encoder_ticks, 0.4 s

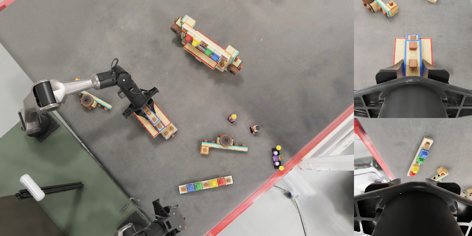R joints -12 45 -43 -1 57 2, 198 -348 212, 55 -11 -83, 22 97 2, 43. L joints -22 119 -90 -45 61 -90, 368 5 116, -3 -64 -77, -100 4 0, 31. Camera 304 -226 1498, 10 10 -99, 74 -68 0
1917,2561,1563,2033,2694,2067,43,1799,3406,1023,1535,2741,1028,31

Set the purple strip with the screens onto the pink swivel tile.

1917,2561,1563,2033,2694,2067,44,1795,3427,1040,1560,2729,1027,18
